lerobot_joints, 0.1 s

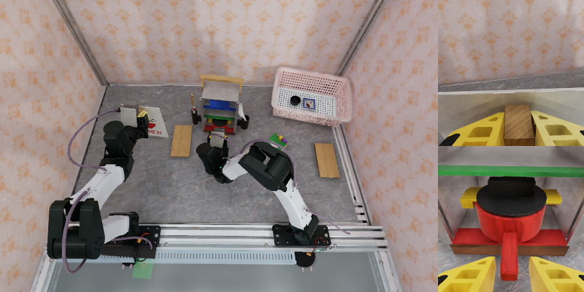R joints 53 127 61 40 57 22, 398 -4 54, 96 -11 -25, -12 -99 1, 26. L joints 3 67 30 29 7 1, 386 281 230, 98 -13 -15, -13 -99 0, 18. Camera -165 -1 939, 50 -1 -86, 0 -100 1
{"right_j1.pos": 53.1, "right_j2.pos": 127.4, "right_j3.pos": 60.9, "right_j4.pos": 39.8, "right_j5.pos": 57.1, "right_j6.pos": 22.4, "right_grip.pos": 28, "left_j1.pos": 3.4, "left_j2.pos": 66.7, "left_j3.pos": 29.9, "left_j4.pos": 28.7, "left_j5.pos": 7.0, "left_j6.pos": 0.7, "left_grip.pos": 19}

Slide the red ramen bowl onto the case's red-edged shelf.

{"right_j1.pos": 53.2, "right_j2.pos": 127.0, "right_j3.pos": 60.5, "right_j4.pos": 40.3, "right_j5.pos": 57.5, "right_j6.pos": 22.6, "right_grip.pos": 28, "left_j1.pos": 3.4, "left_j2.pos": 66.7, "left_j3.pos": 29.9, "left_j4.pos": 28.7, "left_j5.pos": 7.0, "left_j6.pos": 0.7, "left_grip.pos": 0}
